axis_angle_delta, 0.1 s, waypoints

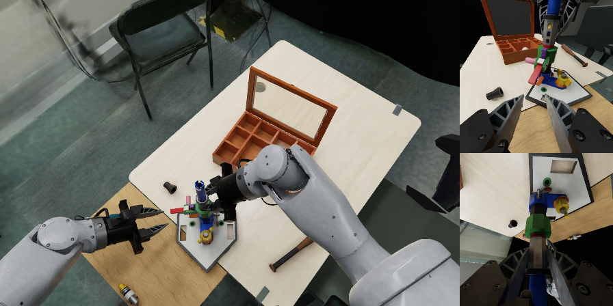R 357 -91 147, 29 63 -71, -91 42 0, 26. L 392 21 72, -5 -86 -51, -100 3 4, 35. Camera 91 -19 902, 41 -23 -88, -48 -88 0

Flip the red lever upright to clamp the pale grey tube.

right position: 0.0 0.0 0.0; rotation: 1.00 0.08 -0.01 0.1; gripper: 0.0
left position: 0.6 0.0 -0.2; rotation: 0.31 -0.67 -0.68 2.8; gripper: 3.6
